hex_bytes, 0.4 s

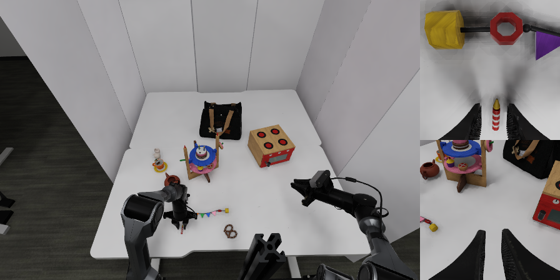R 315 706 424, -64 44 63, 71 1 71, 15. L -145 944 359, -2 97 -26, 100 1 -4, 22. Camera 961, -1 73 68, 100 2 0

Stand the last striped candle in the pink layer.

800800800800800800DB97FA801801800800800C90
